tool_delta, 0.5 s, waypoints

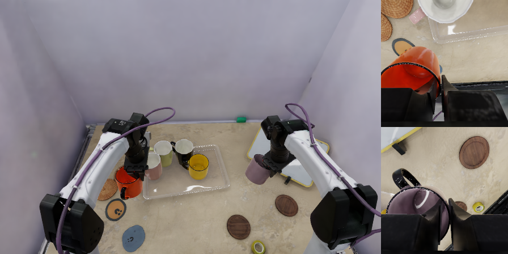R 316 675 403, 32 94 10, 51 -8 -86, 11. L -173 656 374, 4 99 14, 100 -4 0, 6. Camera 837, 1 73 69, 100 -1 0

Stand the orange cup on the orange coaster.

R520622534468549575489 L496423515524511394494
